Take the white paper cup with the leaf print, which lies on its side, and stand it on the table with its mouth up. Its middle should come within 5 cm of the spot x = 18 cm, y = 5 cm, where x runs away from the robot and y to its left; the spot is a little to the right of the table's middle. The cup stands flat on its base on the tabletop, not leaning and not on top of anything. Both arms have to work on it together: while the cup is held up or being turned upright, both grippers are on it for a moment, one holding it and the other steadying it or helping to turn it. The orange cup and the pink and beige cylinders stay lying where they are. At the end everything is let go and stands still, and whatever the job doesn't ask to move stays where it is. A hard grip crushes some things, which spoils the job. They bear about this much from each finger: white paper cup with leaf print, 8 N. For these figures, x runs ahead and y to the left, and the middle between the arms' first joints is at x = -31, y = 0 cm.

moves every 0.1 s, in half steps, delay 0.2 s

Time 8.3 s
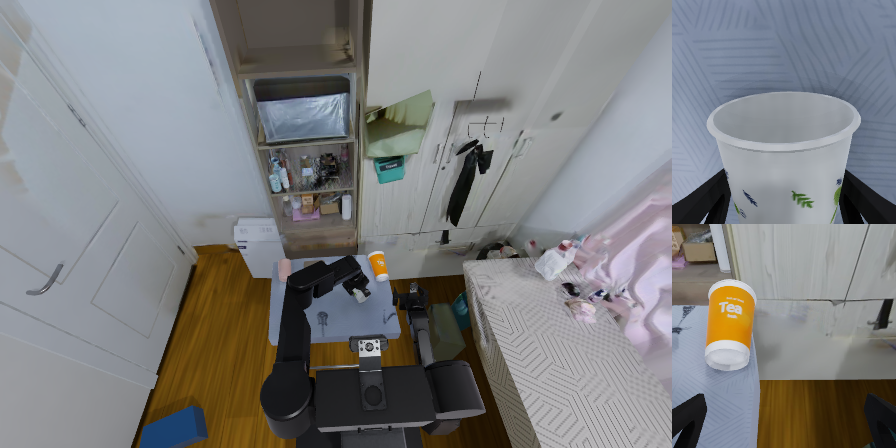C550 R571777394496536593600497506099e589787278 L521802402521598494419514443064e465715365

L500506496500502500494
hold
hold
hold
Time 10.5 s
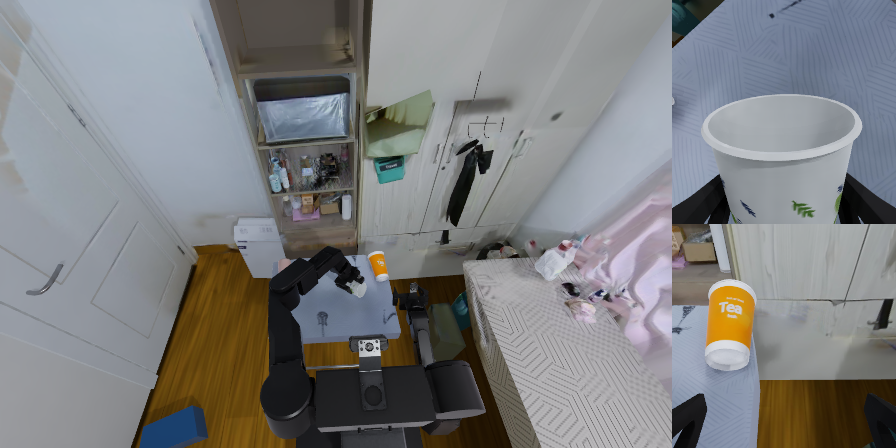C550 R571777394496536593600497506099e589787278 L516788398543588480443510419060e449714363

L493486514
L493490510
L494496506
L494498504
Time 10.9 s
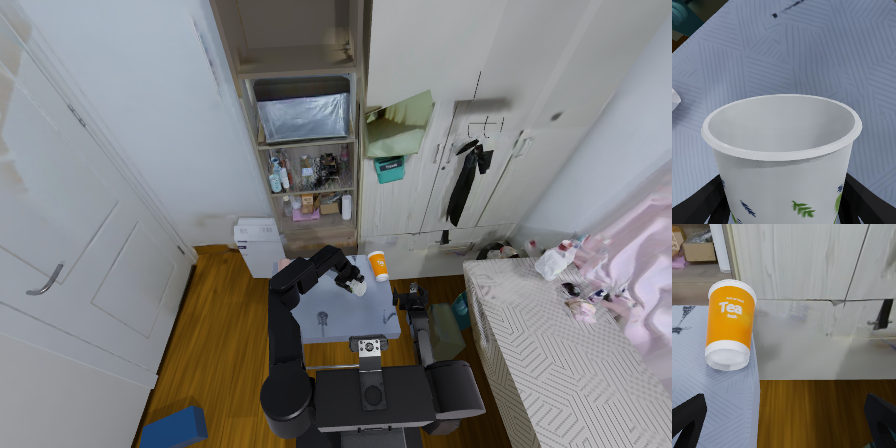C550 R571777394496536593600497506099e589787278 L516786399544588481443511419060e449713363

L498498504
hold
hold
hold
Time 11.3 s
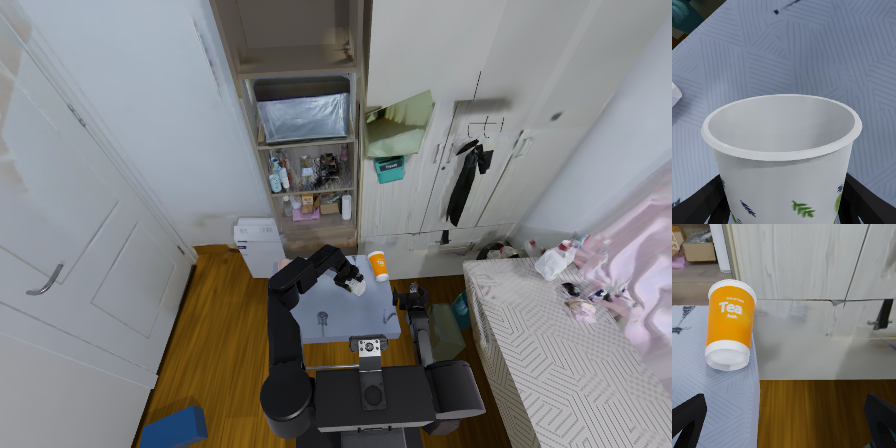C550 R571777394496536593600497506099e589787278 L515786400544588481444510418060e448713363

hold
R490496499500496500500 L500498500496494494500
R478492499500494500500 L498496500493486490500
R460486498498488500500 L486502499487478483500
R440476496500482500500 L476512497483472479500
R430464498504478502500 L472520492483468479500
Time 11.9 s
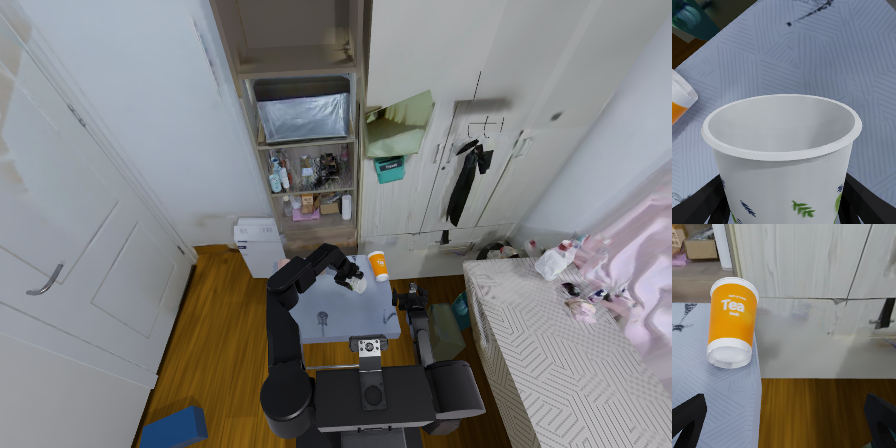C550 R569778393493539592600496509099e589787278 L516782401552584482451512414060e445715361

R426460500504476502500 L476518495485470477500e447532475
R424462501502476502500 L480512493487472475500e450528473
R420462501502474502500 L481514487489476479500
R420462503502472502500 L487514481489476475500
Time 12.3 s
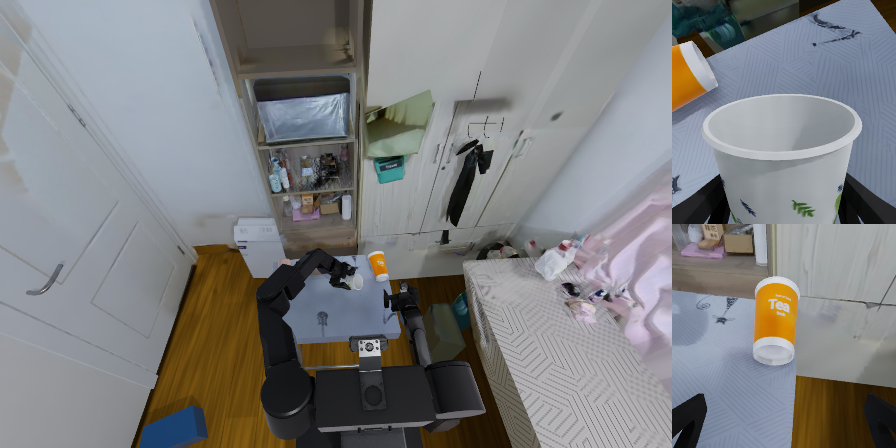C550 R556774392479540589597497524099e589787282 L511783403569572489475510404060e435721356

R418464501502472502500 L491514481489474475500
R422468503502472500500 L491508483494474474500
R422472503500470502500 L491506483496476472500
R427478508500470502500 L493506482496476472500
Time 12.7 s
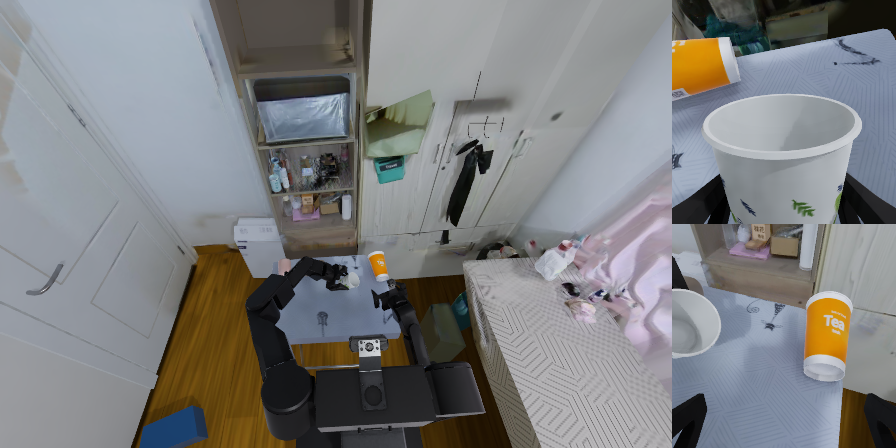C550 R541769391462541583591498542099e588787290 L508784403581558502497508400060e426728349

R433486510498472500500 L495508482498474474500
R437496510496472498500 L497502480500476472500
R441496511498472498500 L497502478500476472500
R449502513498472496500 L499502482502476472500
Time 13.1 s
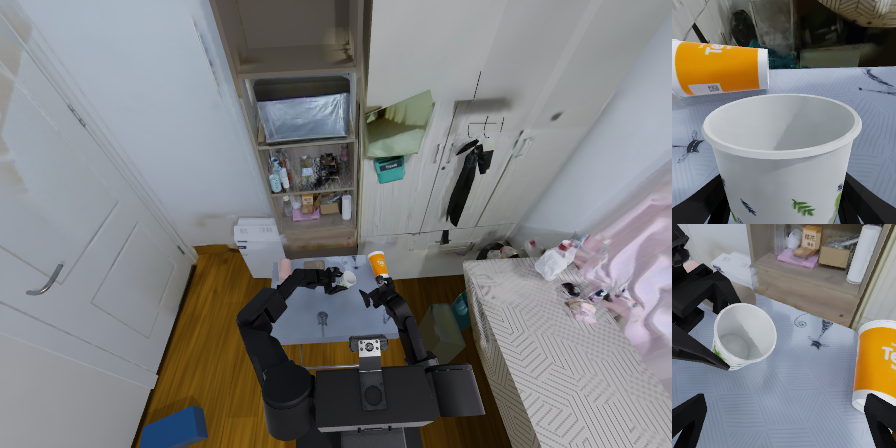C550 R527766392445541573580500560099e588786299 L506784403589541520519506402060e419737340

R457506513496474496500 L499502480504476472500
R463508516496476496500 L501504482506474474500
R467508516498478496500 L501504480505478476500
R481508513498486496500 L505504478503488484500
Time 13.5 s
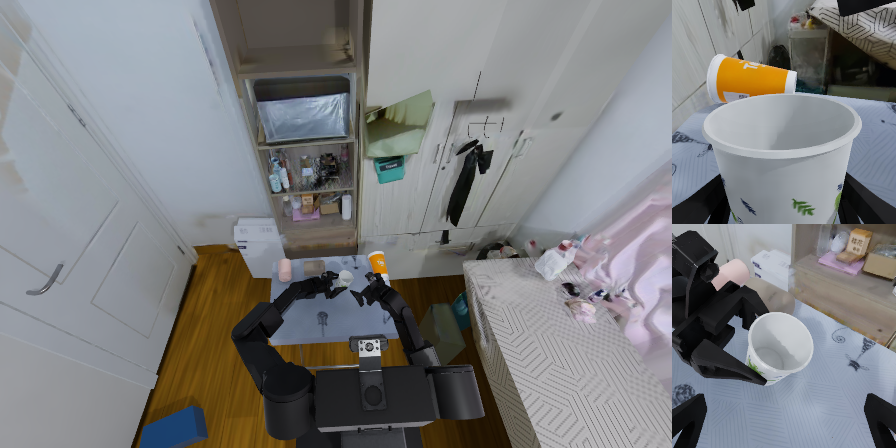C550 R517766393433543560567500574099e589783307 L504783404589523540541504409060e415745331

R485508511498488496500 L503502484505488486500e502538462
R481506509498486498500 L501498490507484484500
R483506513498488498500 L505504486503484482500
R487506513500488498500 L513506481505486484500
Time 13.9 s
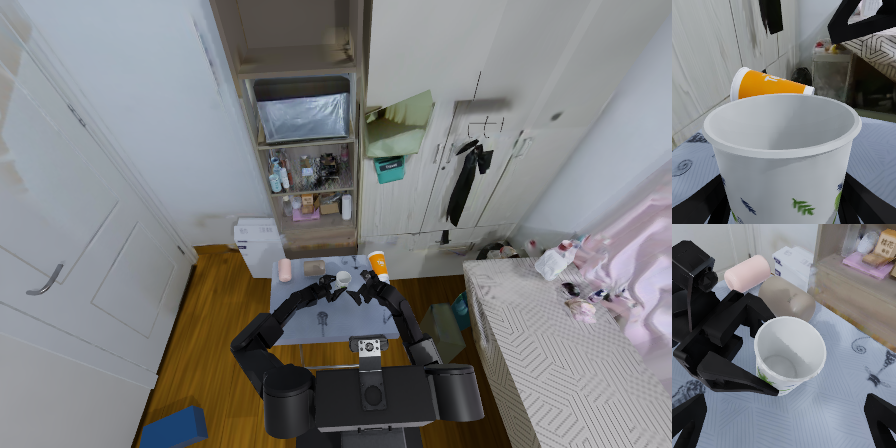C550 R512767394427544552559500581099e590781313 L501783405584511553553503415060e414752324

R489508509498488498500 L515498487509484483500
R491508512498490496500 L521496483509486483500
R491504512500490498500 L523500481507488482500
R491504510500492498500 L521498483507488482500
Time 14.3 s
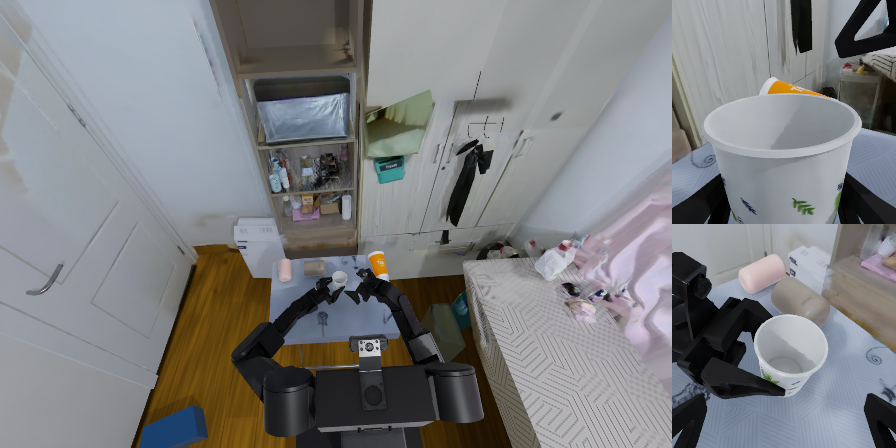C550 R510768395424545546552500585099e590779317 L500784404577500564564503423060e415757318

R497506510 L521500485505492490500
R500502506 L523500485
R500500506 L519496487
R500498506 L517496489
